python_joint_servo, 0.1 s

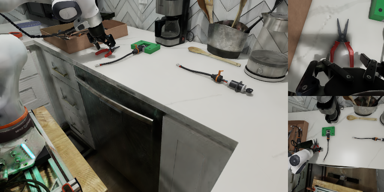R joints 113 68 -94 -135 88 119 133, 512 241 23, 35 13 -93, 36 -93 0, 84. Camera 37 -607 392, 54 61 -58, 75 -67 -2
arm.servo_j([1.979, 1.187, -1.633, -2.348, 1.531, 2.083, 2.317])
arm.gripper.move(0.084)

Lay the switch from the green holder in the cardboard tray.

arm.servo_j([1.968, 1.154, -1.713, -2.318, 1.425, 2.015, 2.349])
